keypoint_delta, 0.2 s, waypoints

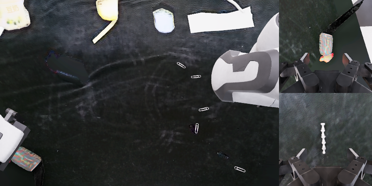R 291 824 352, 2 100 0, 74 -2 -67, 85. L -303 750 182, 0 100 0, -46 0 -89, 72. Camera 870, 0 92 39, 100 0 0

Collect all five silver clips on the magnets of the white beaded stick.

R500507504497498501497501502 L500502501500500499500501499
